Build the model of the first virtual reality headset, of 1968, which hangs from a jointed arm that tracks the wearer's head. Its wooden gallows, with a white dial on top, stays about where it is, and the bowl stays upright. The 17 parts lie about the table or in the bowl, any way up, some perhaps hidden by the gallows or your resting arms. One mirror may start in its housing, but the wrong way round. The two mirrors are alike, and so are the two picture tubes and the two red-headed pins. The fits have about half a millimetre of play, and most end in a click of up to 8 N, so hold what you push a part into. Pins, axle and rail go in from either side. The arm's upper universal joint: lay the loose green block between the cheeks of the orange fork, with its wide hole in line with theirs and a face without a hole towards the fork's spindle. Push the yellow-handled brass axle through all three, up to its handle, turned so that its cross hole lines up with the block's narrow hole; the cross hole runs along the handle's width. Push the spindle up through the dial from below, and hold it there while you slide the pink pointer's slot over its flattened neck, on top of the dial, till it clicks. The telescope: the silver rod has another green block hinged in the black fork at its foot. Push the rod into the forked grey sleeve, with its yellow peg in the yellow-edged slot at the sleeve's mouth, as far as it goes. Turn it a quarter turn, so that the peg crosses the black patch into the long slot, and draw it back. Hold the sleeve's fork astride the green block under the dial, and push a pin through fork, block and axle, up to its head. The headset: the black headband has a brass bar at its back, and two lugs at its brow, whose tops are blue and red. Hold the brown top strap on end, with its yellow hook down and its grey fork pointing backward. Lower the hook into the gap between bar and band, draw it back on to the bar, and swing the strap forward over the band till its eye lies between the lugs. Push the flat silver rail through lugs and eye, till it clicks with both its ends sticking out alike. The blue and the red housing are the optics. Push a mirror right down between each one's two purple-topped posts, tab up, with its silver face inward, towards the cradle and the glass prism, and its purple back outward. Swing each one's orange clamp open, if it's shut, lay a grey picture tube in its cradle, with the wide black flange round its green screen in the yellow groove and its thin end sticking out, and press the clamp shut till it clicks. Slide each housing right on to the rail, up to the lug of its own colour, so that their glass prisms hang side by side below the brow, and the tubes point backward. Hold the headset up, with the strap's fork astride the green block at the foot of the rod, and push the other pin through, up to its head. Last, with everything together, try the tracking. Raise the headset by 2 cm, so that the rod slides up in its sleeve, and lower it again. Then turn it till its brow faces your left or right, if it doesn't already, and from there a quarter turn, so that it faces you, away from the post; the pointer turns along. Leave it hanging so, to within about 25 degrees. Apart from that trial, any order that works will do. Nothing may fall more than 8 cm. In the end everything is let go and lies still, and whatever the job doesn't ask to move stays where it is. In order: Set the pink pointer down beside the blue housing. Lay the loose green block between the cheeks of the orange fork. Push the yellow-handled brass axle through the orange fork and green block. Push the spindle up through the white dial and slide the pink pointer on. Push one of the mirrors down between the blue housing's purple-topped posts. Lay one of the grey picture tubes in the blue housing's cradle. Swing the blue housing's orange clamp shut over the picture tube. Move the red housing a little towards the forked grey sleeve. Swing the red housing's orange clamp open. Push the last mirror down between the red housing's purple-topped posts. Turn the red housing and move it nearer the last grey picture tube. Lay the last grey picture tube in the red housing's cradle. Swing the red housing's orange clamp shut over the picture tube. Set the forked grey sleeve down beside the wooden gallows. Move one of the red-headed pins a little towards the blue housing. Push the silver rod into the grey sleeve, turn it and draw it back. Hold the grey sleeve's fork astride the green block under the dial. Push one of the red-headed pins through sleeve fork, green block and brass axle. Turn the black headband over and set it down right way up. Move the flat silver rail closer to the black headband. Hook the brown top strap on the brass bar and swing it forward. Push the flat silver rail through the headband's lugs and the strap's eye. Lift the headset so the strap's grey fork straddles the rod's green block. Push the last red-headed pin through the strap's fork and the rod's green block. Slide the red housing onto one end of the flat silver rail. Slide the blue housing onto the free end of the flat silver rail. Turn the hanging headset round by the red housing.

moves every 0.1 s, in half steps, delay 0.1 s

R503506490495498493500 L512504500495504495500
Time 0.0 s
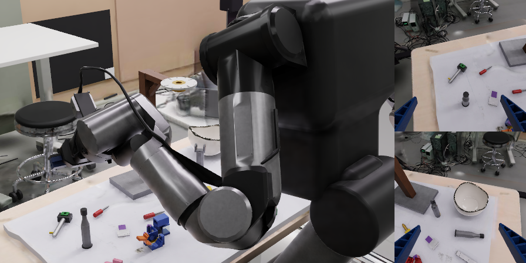C523 R547628621427557539547500588101e633616547 L437632508457558569585502552101e513612421

R507510481489494489500 L525508497489506489500
R505510476490492487500 L528504500487508488500
R507510477490494487500e545460544 L526504499487508488500
R505510476490492487500e552450551 L526504499487508488500
